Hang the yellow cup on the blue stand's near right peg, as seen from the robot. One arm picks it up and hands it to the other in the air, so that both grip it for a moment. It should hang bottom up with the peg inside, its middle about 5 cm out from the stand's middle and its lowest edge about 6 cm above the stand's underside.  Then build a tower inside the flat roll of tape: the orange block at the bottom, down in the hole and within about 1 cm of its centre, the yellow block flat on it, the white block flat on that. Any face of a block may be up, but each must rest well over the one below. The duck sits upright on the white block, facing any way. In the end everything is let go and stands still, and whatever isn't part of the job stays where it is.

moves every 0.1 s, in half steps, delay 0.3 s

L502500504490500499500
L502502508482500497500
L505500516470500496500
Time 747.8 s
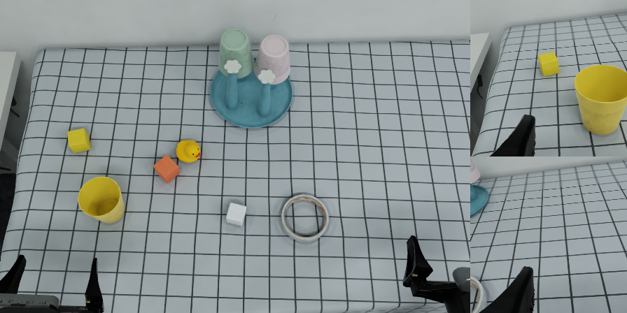C565 R582671295498532595599512498100 L433669287497530595599515498100

L507496522462500492500
L510496533458500492500
L512498539454500491500
L515504549455500489500
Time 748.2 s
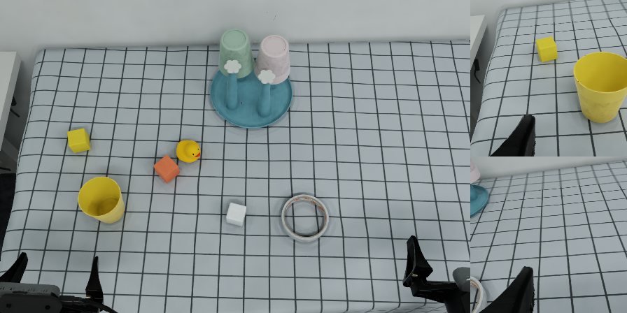C565 R582671295498532595599512498100 L433670288498541591599513496100

L517508555455500489500
L515514557458498492500
L515514553464498494500
L513514545470498492500
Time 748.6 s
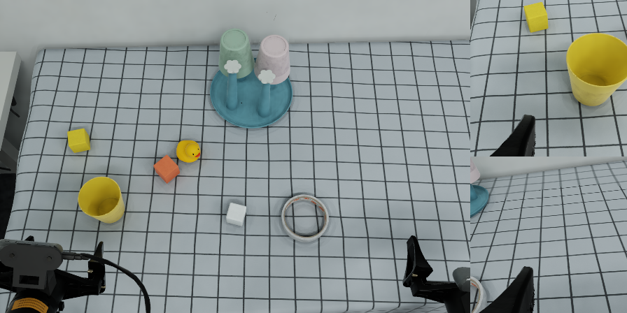C565 R582671295498532595599512498100 L434670294500564577600507494100

L510510533478498495500
L509510525484500497500
L509510521488500497500
L511508521488500497500
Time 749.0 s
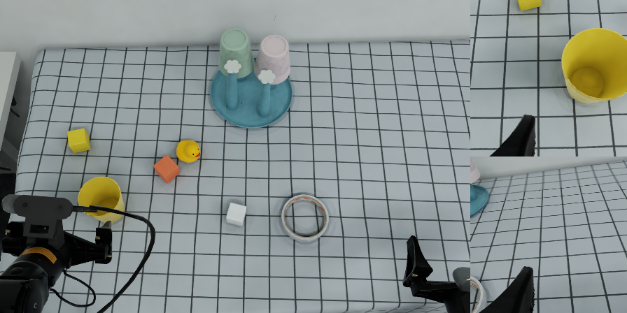C565 R582671295498532595599512498100 L436673302502578563600503494100

L511506521490500497500
L509506519490498497500
L509506517490498497500
L509506517490500497500
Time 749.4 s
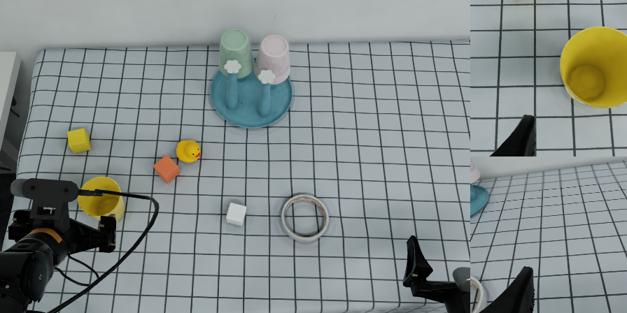C565 R582671295498532595599512498100 L436675306502583556600501494100

L507504512494500498500
L506502508
L506500504
L506498504
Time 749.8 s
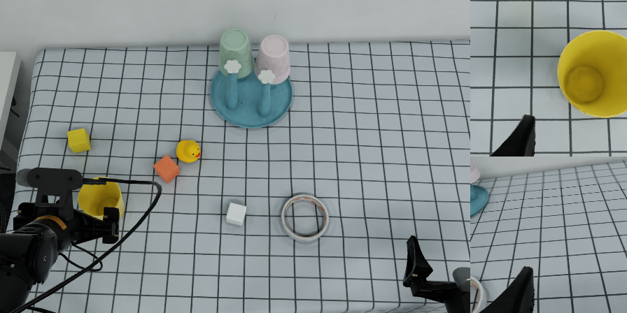C565 R582671295498532595599512498100 L437676308502585552600500495100

L506498504
L506498504
L506498502
L504500500
hold
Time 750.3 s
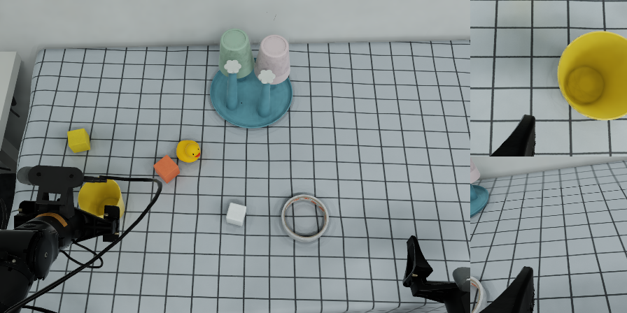C565 R582671295498532595599512498100 L437676308502586552600500495100

hold
hold
hold
L501524514
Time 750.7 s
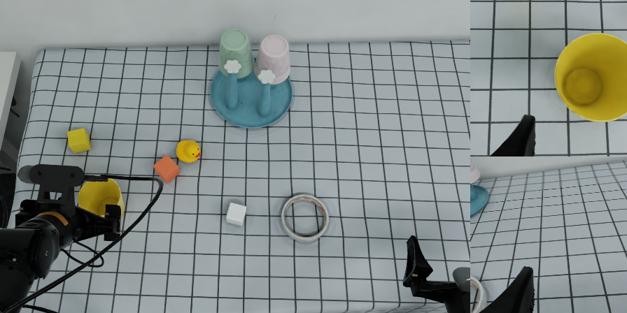C565 R582671295498532595599512498100 L437676309503586551600500495100

L502548530
L502562540
L502562538
L500552532
L501542526
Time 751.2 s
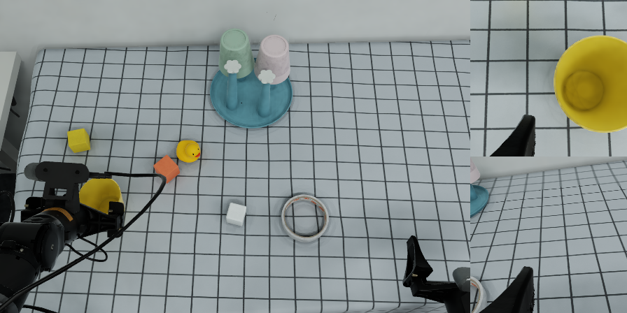C565 R582671295498532595599512498100 L438682312503586550600500494100

L501530516
L501526512
L499522510
L500522508
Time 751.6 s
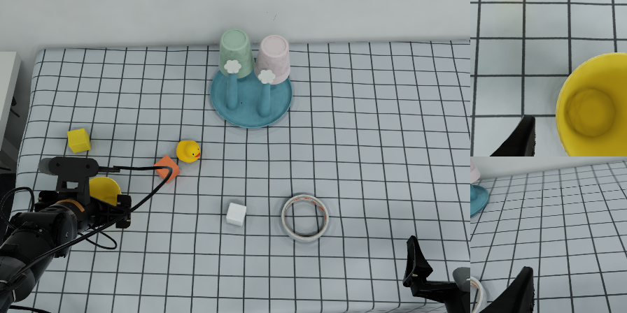C565 R582671295498532595599512498100 L438689317503586551600500495100

L500520508
L500518508
L500518506
L500516506
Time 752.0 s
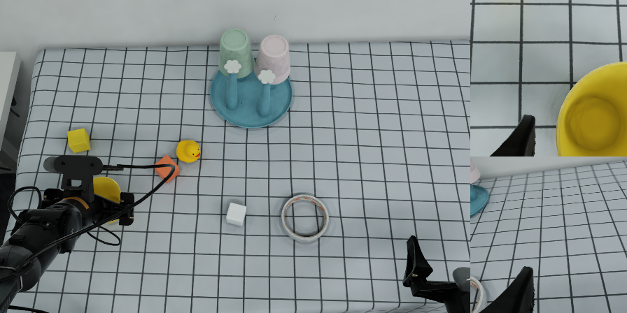C565 R582671295498532595599512498100 L438693319503586551600499495100

L500510504
L500506502
hold
hold
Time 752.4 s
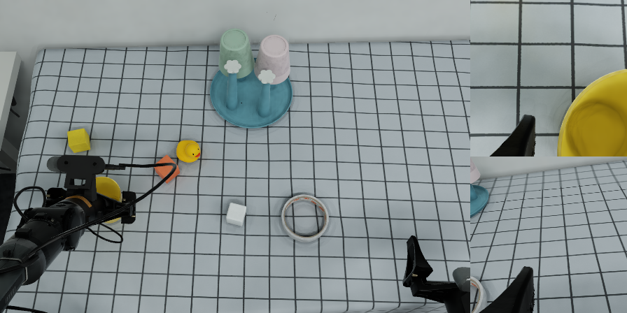C565 R582671295498532595599512498100 L438695320503586551600499495100

hold
hold
hold
L498502496
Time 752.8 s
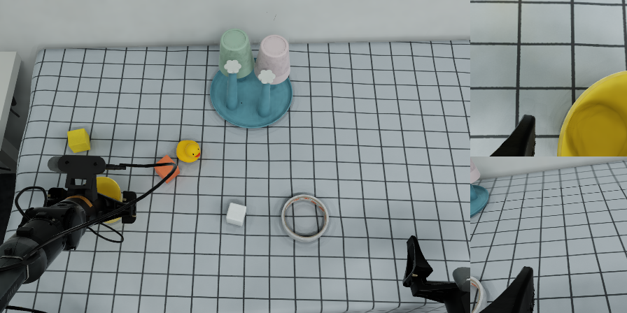C565 R582671295498532595599512498100 L438695321503586551600499495100

L498502496
hold
L500500500502500500495
L500500500502500500495
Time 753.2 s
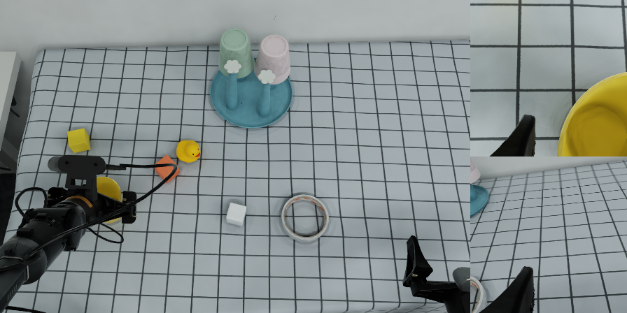C565 R582671295498532595599512498100 L438696320503586551600500495100

L500498500502500498490
L500498500500500500490
L498498502500500500490
L498498502500498500490
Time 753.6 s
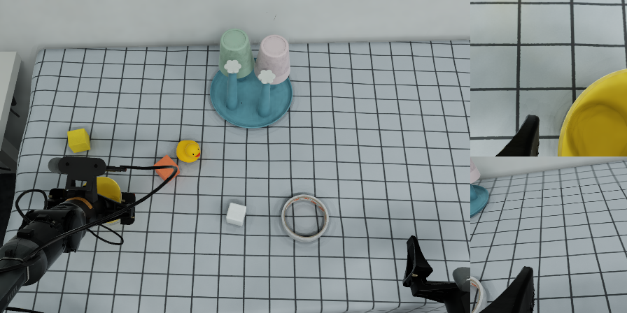C565 R582671295498532595599512498100 L438696320503586551600499494092

L498498502500500500490
L498498502500500500490
L498498500500500500490
L500498500500500500490
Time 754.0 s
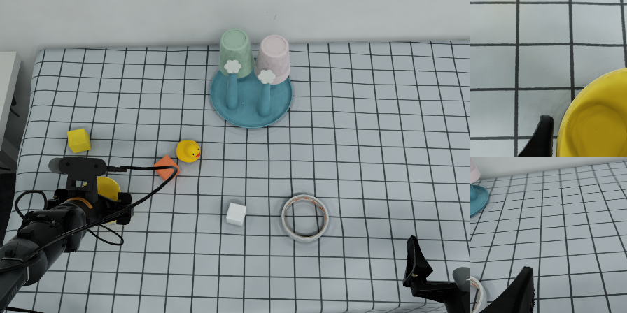C565 R582671295498532595599512498100 L438696320503586551600499494077

L500498500500500500495
L500498500500500500495
L502470502502500498495
L504442502504498498505
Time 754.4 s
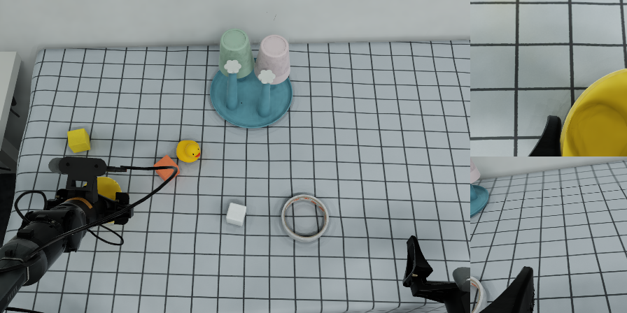C565 R582671295498532595599512498100 L439696320504586551600499494073

R492488504506496506500 L518432507517494491500
R481476509513492511500 L531438512527488484500
R467462516517486521500 L543448512533486476500
R455454519521480525500 L549454511536486470500
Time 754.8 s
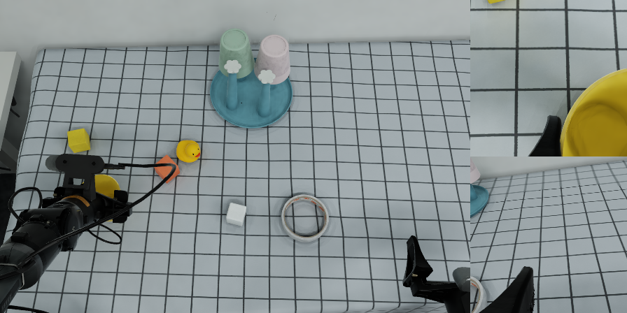C565 R582671295498532595599512498100 L439689320504584554600498495073

R440458525512476533500 L553454511536488466500
R432462526506474536500 L555452511534488462500
R428460528502472540500 L556450509532490460500
R426452528502474540500 L556450505531492456500
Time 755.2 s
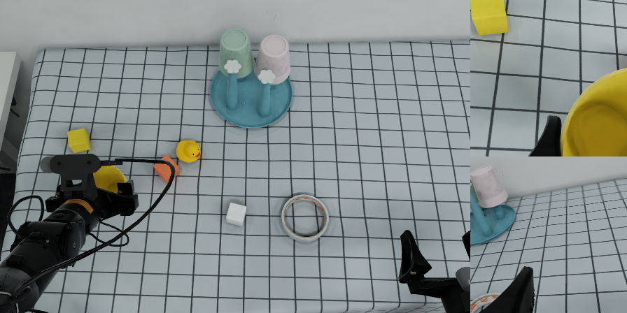C565 R575665298485523596596525509100 L446681322510572568599485501073

R424446528500474542500 L558450503529496454500
R422446526498474542500 L560450501527500453500
R421450524496474542500 L562448498525502453500
R423454524494476542500 L562446496523504451500
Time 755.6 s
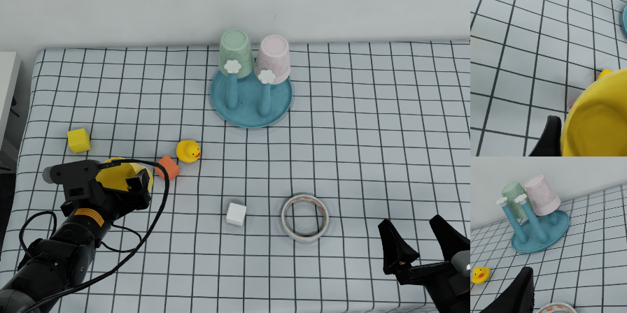C565 R565661301468520593588543521100 L453675323518559579594466504073

R423458522492476542500 L562446494521506451500
R421460520490474541500 L561448491517508449500
R419462513490470539500 L561448487515510451500
R417464509488468537500 L561448483513512451500
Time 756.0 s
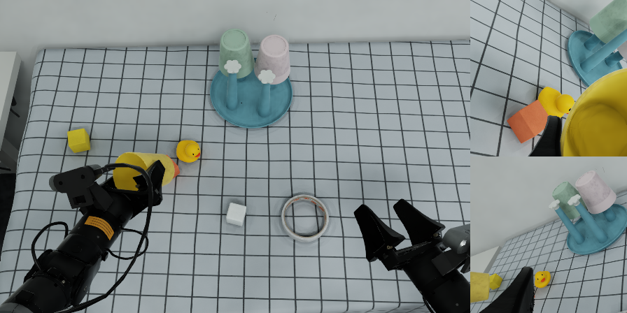C565 R551654305451514586570565530100 L463667324531540586580441498073

R421468508486470535500 L561448481511514451500
R423470508486472535500 L559448479509516448500
R426472506484472535500 L559450477507518450500
R426474502484470535500 L560452475505520450500
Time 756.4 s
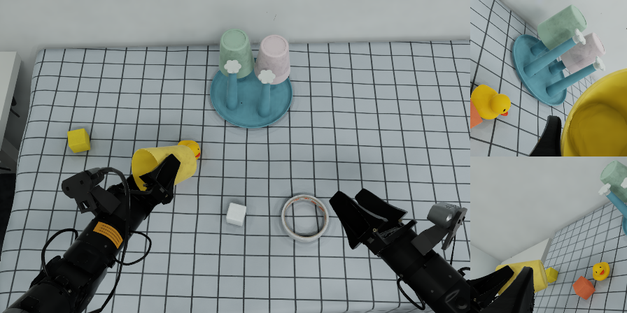C565 R538649307436508576549581533100 L472659322543524587561422491073

R426476500482470535500 L558458473501522452500
R430478496482470533500 L554462473499522454500
R450484497487478523500 L539476478498518468500
R458486496489482519500 L535480480498516472500
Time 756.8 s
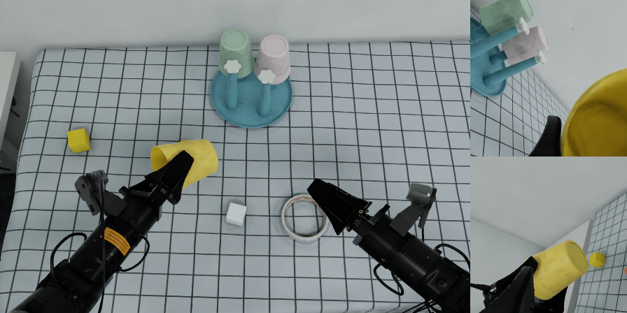C565 R528647309426503568530591529100 L480651320553509584540410485073

R462486496491482516500 L531482480497516476500
R462488496491482516500 L531482480497516476500
R466488494491484514500 L527484482497514478500
R476492495496490508500 L521492485499512486500
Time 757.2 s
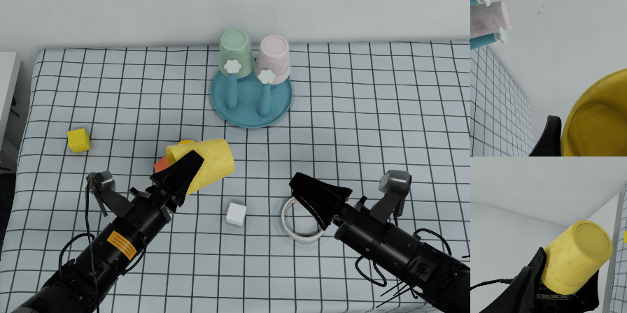C565 R520645309419498558513597521100 L486646317561498579519403483073

R480492497498492508500 L519494487499510488500
R480494497498490508500 L519494487499510488500
R478492499495490510500 L521492487499510486500
R478492499495490510500 L521490485499512486500
